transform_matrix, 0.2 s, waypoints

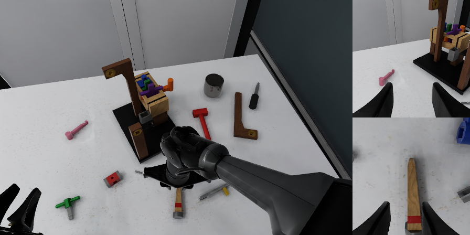R 267 -86 66, -4 4 -100, -23 -97 -3, 28. L 249 220 220, 93 -31 -20, -32 -95 -1, 40. Camera 81 -54 646, 57 -9 -81, -16 -99 0
right matrix: 0.972 -0.233 -0.037 0.267 -0.232 -0.972 0.036 -0.086 -0.044 -0.026 -0.999 0.066; gripper: 0.028
left matrix: 0.189 -0.316 0.930 0.249 -0.069 -0.949 -0.308 0.220 0.980 -0.006 -0.201 0.220; gripper: 0.040

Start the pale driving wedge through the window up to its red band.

right matrix: 0.977 -0.208 -0.046 0.258 -0.208 -0.978 0.016 -0.088 -0.048 -0.006 -0.999 0.059; gripper: 0.029
left matrix: 0.189 -0.316 0.930 0.249 -0.069 -0.949 -0.308 0.220 0.979 -0.006 -0.202 0.220; gripper: 0.039
